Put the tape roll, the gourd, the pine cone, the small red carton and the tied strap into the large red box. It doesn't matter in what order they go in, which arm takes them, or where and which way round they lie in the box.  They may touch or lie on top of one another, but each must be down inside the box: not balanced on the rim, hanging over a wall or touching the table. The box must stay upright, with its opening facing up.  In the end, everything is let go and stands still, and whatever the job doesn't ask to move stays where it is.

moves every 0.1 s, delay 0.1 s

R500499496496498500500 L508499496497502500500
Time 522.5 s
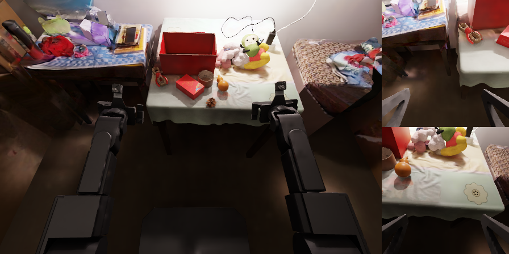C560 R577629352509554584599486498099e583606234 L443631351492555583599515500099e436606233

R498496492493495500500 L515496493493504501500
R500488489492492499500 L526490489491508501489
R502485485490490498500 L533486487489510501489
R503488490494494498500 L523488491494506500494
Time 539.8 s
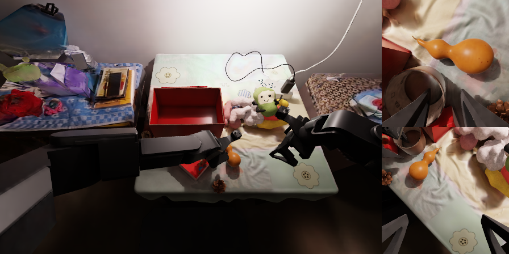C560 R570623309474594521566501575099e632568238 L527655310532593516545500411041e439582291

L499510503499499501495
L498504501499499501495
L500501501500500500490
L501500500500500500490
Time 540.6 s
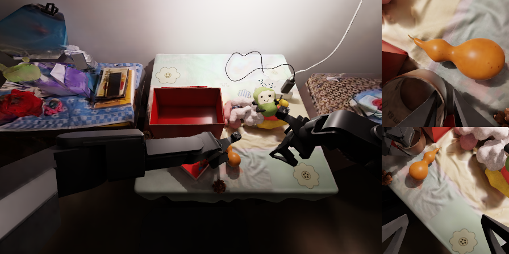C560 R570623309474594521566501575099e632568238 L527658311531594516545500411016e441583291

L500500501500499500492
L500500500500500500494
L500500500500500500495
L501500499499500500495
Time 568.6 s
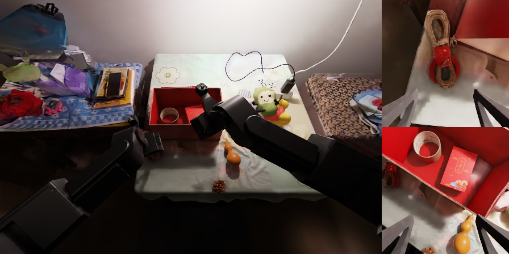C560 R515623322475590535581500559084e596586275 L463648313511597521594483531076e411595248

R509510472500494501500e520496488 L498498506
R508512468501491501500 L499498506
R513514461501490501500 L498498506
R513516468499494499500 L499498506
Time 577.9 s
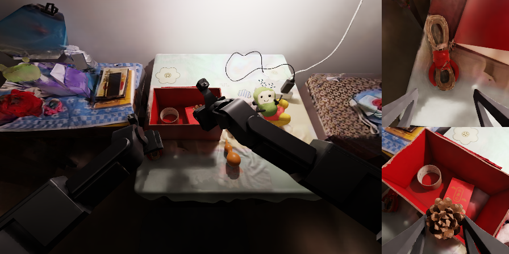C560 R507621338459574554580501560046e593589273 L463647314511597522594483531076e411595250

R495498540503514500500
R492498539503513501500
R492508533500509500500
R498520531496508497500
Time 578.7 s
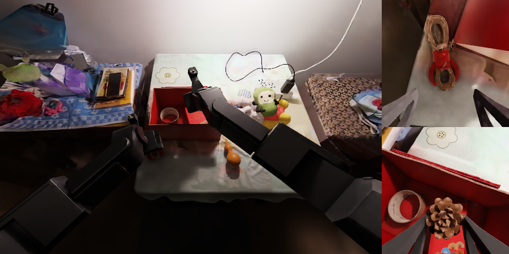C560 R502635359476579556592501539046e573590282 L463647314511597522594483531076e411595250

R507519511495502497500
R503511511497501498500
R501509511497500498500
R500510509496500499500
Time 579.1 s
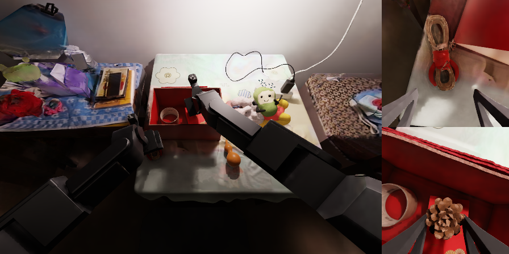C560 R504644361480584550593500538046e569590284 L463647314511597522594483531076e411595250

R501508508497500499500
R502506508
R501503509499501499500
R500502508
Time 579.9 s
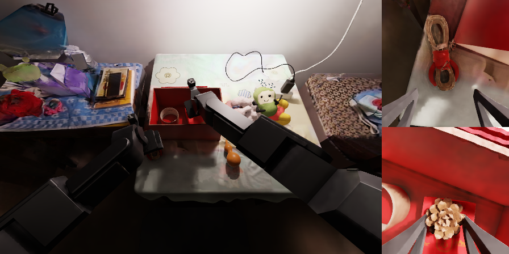C560 R504651362482587545593500538046e565588286 L463647314511597522594483531076e411595250

R500495507501501500521
R500496504500500500515
R501496504
R501496505
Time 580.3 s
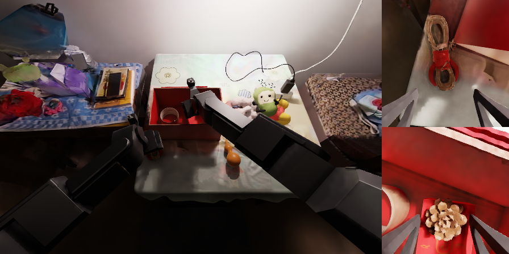C560 R504651362483588545593500537066e564587287 L463647314511597522594483531076e411595250

R500495505
R500495505
R500495505
R500495505
R500495505
R500494505
R500495505
R500495505
R500495505
R500496505
R500496505
R500496504
R499495504
R499495504
R499495504
R499495504
R499496503
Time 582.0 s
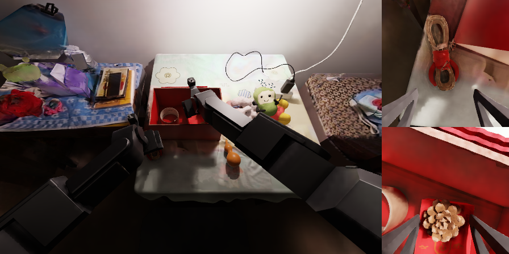C560 R504650363483588545593499537066e564587288 L463647314511597522594483531076e411595250

R500498502
hold
hold
R500487500 L501510500
R500475500 L502520501500501500500
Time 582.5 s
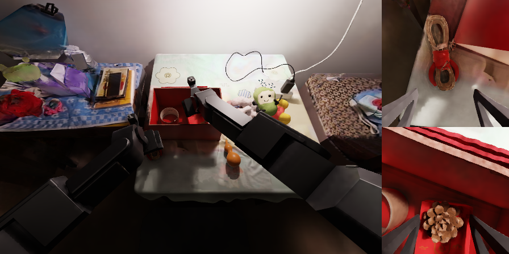C560 R504650363483588544593500537066e564587288 L463648315511597523594483530076e411595250

R498461502503499501500 L504526499
R504458503 L503525497
R506460503 L502524495497499500500
R508463494501497500500 L501521494497499500500
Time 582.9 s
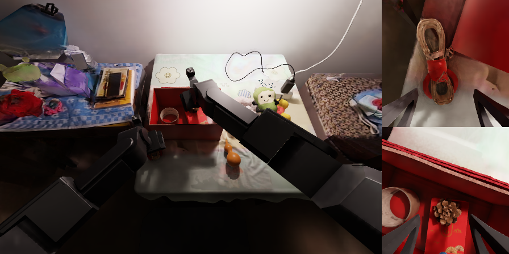C560 R503636362482588544593501537066e569586288 L464655318511597524594482529076e414597249

R512467486499495499500 L501517494
R518469482499495499500 L502515495
R513481489 L502511494
R512491483500496499509 L501508494498500500495
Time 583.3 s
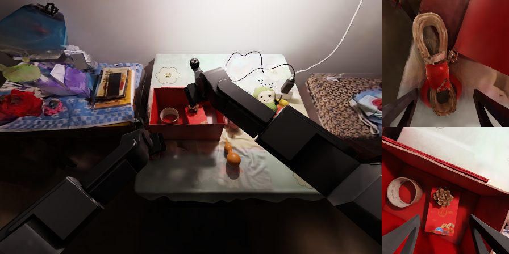C560 R508624358481589541591500542066e577584288 L465659318510597523594483530076e416598249

R518499473496495498509 L501505494499500500495
R523498466496493498505 L501504494499500500490
R521505474497496498500 L501504494499500500490
R517507472496496498505 L501504494499500500490
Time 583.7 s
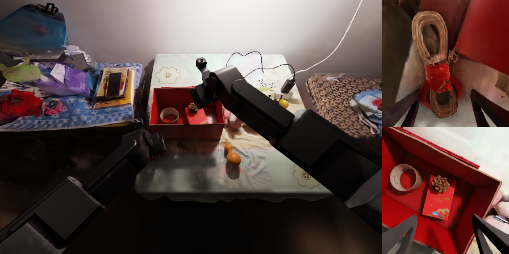C560 R516622350481591537588499547074e585583285 L464659318510597523594483530063e416598249

R516506468495494497505 L501504494499500500490
R519506462495493497500 L502504494498500500490
R520509473496496498500 L502504494498500500490
R518511473497495498500e525494490 L502503495499500499490
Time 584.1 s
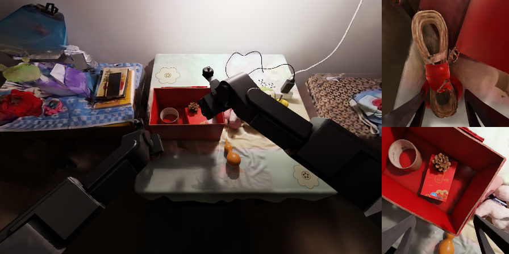C560 R521622341481593531585500553078e593583281 L464659318510597523594483530049e416598249

R518512469496494497500e526491490 L502503496499500499490
R524513465496493495500 L501503495499500500490
R519510477497496497500 L501503496499500500490
R515515474496496498505 L501503496499500500490
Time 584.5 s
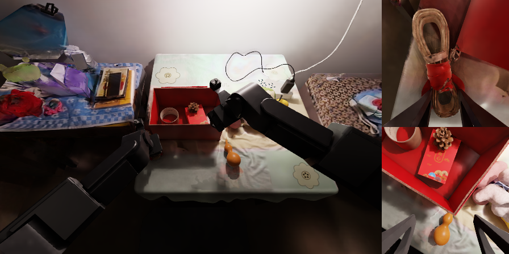C560 R529625331483595526581499559078e602580277 L464660317510597523594483530031e416598249

R516520469495495498505 L501502496499500500490
R521525464494494497500e523492486 L502503496499500500495
R519521474496497496500e519490492 L502503497500500500495
R518519478497496496500 L502502497499501499495
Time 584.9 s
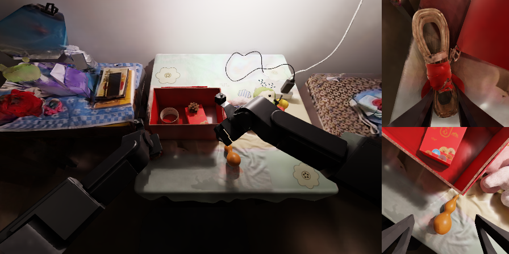C560 R535632321485597519577500564082e608579272 L465660317510597523594483530031e416598249

R514521475497495498500 L502503496499501499505
R516524472496496497500 L500502497
R523530467495496495500 L499503496
R520528469496495496500 L499503496
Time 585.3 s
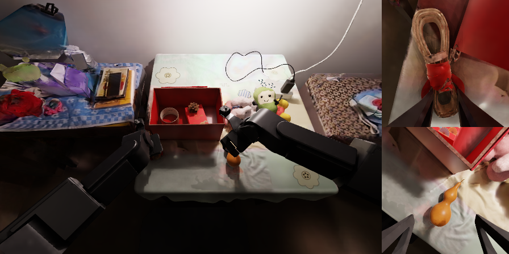C560 R538637315485597516573500568082e612577270 L465660317511597523594483530031e416598249

R518523475497497496500 L499503496
R516520479497498497500 L499503496
R509513487498498498500 L497491493500499501500
R508509491498500498500 L495479491
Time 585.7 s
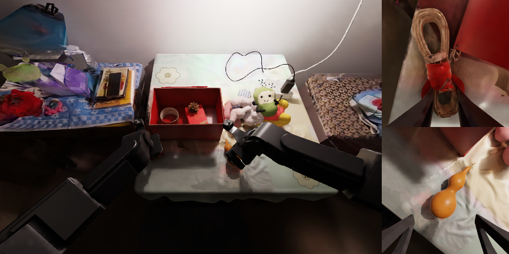C560 R542643308486598514570500571082e615577266 L465660317511597522594483531031e416598249

R506506494 L496468490503502501500
R506506494 L492460494505503502500
R506506494 L493461494505503501500
R506506494 L496461494505503501500
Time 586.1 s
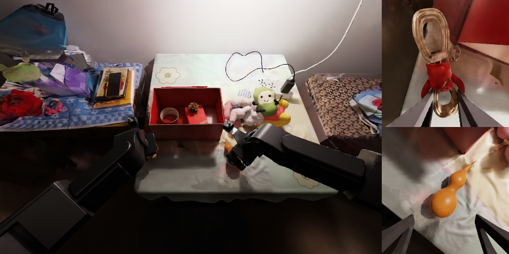C560 R542644308486598513570500572082e616577265 L462648313509597524594484531031e411595248

R506506494 L495460493505503501500
R506506494 L495458493505503501500e482487503
R505505495 L496470497504503501500
R503503497 L502470501505503500500
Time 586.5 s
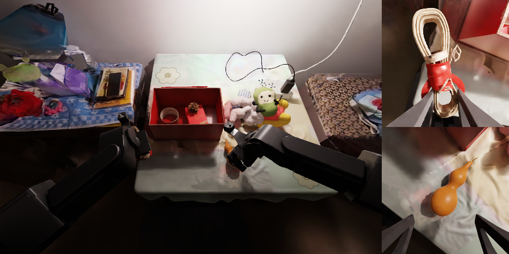C560 R543645307487598512570500571082e616577265 L459635310507596527594485530031e405591248

R501502499 L501464503505502501500
L499453508507503502500
L507462521507503502500e493479539
L516474529506503502500e505484544
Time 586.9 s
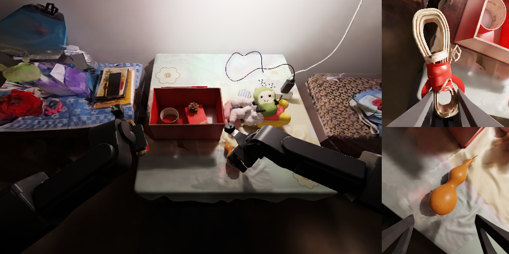C560 R544645307487598512570500571082e616577265 L459624311506595530594485529031e403587256

L521482533505503502500
L521489533505502502500
L521495528503501501500
L516497524
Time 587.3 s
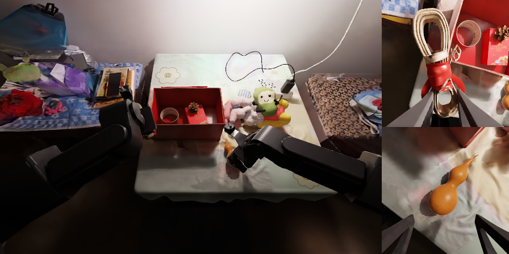C560 R544645306487598512570500571082e616577265 L466619321505594535595485527031e406584267

L512497521e510492523
Re500497504 L509497516502501501500e506490520
Re500497504 L506495515503501502500
R501498502 L507496512
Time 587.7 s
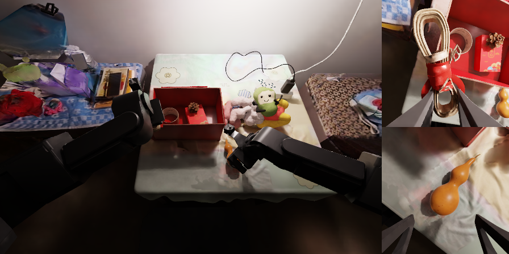C560 R543646305488599512570500572082e616577265 L470619328505593536595485526031e410583274

R500496505 L509497510
R500496505 L508496510502501501500
R500496505 L506496510
R500496505 L506497509
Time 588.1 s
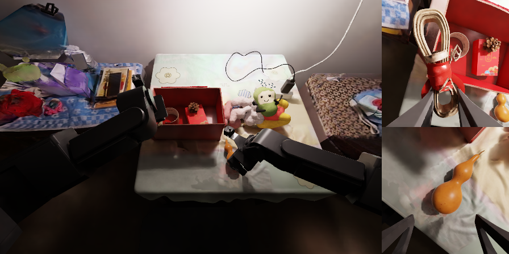C560 R544647304488599511570501572082e616577265 L472619331504593536595485527031e413582277

R500496505 L507496510
R500496505 L506496508
R500496505 L504495506e501493509
R499496504 L502496504e499493507
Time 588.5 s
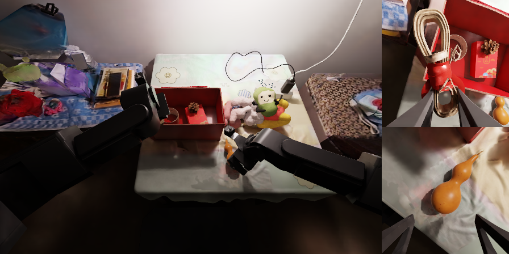C560 R544646305488599511570500572082e616577265 L473619332504593536595485527031e414582278

R499498503 L500495505502502501500
L500496503
L500496503
L500496502
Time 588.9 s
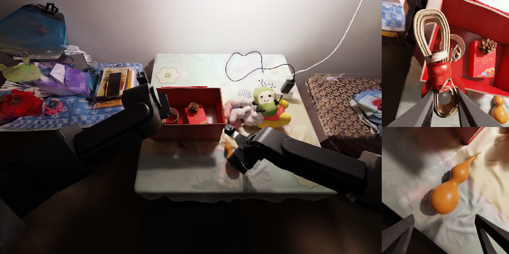C560 R544646306488599511570500572082e616576265 L474618333505593537596485526031e415581280

L500496502
L500496503
L500496503
L499496503
L499496503
L500496502
L500496502
L500496503
L500496503
L499496503
L499496503
L500496502
L500496502
L500496503
L500496503
L500496503
L499496503
L499496503
L500496503
L507497512500502504500
L513498521498503507500
L518506529495504508500
L521516529493504507500
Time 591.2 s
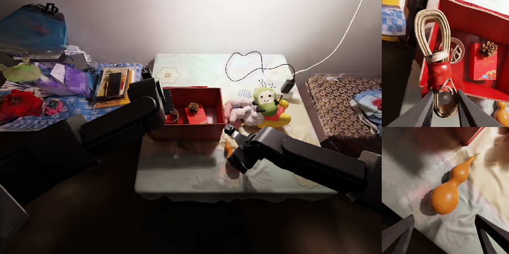C560 R544646306488599512570500572082e616576265 L477618339500594534597492522030e419578286

L515522522491502507500
L506529514490501504500e519494515
L500532509490500501500e512497508
L494530508492499502500
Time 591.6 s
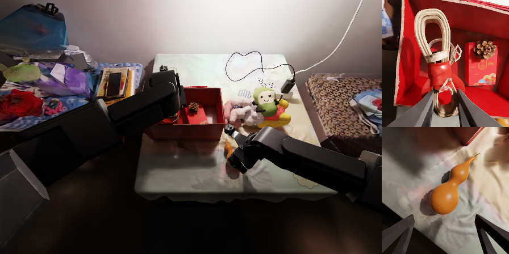C560 R544646306488599512570500572082e616576265 L482628345498598521598499518030e427576293

L498520504494499501500
L502516502495499500500
L502516501495499498500
L500517502495498499500
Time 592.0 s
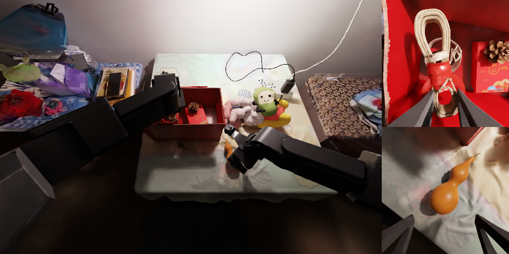C560 R544646306488599512570500572082e616576265 L482635347497599514598500518030e429576294

L500515500495499499500e505498504
L501514498496499499500e504497504
L498510501498500502500
L499506504
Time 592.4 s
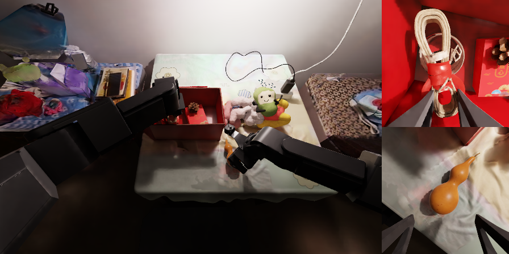C560 R544646306488599512570500572082e616576265 L481641346499600508598499520030e431576294

L503506502498501500500
L504507501497501499500
L502505501
L501502502499500500522
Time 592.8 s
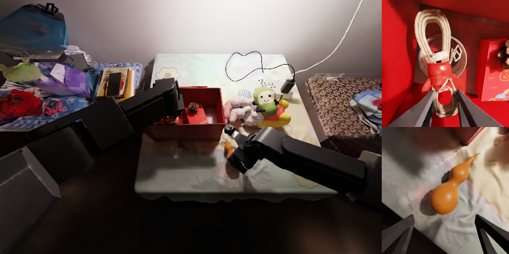C560 R544646306488599512570500572082e616576265 L481644346499600505598500519030e432576294

L503500501500500500522
L503499501500500500515
L504499501
L503499501
